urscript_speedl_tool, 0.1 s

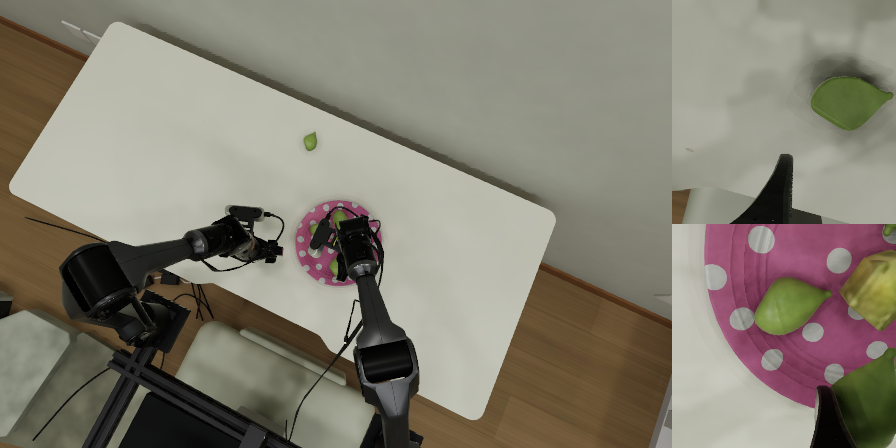R 37 1013 110, 3 100 -8, 36 6 93, 35. L -209 1014 112, 0 100 -5, 100 0 -9, 81. Camera 1097, 0 98 18, 100 0 0

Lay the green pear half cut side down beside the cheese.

speedl(in_tool([0.000, 0.007, 0.015, -0.01, -0.03, -0.08]), a=5) # right
rq_move(182) # right
speedl(in_tool([0.002, -0.006, 0.014, 0.04, 0.04, -0.04]), a=5) # left
rq_move(46) # left
